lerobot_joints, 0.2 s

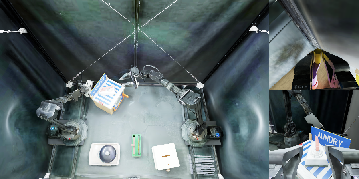R joints -45 30 -21 86 58 -97, 296 97 291, -25 96 -16, 97 25 2, 42. L joints 79 0 51 -119 20 42, 377 320 79, 65 -45 -62, 54 -30 79, 15. Camera -219 12 1231, 44 -1 -90, 1 -100 1
{"right_j1.pos": -45.2, "right_j2.pos": 29.8, "right_j3.pos": -21.0, "right_j4.pos": 86.2, "right_j5.pos": 57.8, "right_j6.pos": -96.9, "right_grip.pos": 62, "left_j1.pos": 78.9, "left_j2.pos": -0.4, "left_j3.pos": 51.3, "left_j4.pos": -118.9, "left_j5.pos": 20.0, "left_j6.pos": 42.3, "left_grip.pos": 23}

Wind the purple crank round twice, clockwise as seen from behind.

{"right_j1.pos": -45.2, "right_j2.pos": 29.8, "right_j3.pos": -21.0, "right_j4.pos": 86.2, "right_j5.pos": 57.8, "right_j6.pos": -96.9, "right_grip.pos": 63, "left_j1.pos": 77.6, "left_j2.pos": -5.5, "left_j3.pos": 50.8, "left_j4.pos": -106.2, "left_j5.pos": 18.4, "left_j6.pos": 29.4, "left_grip.pos": 0}
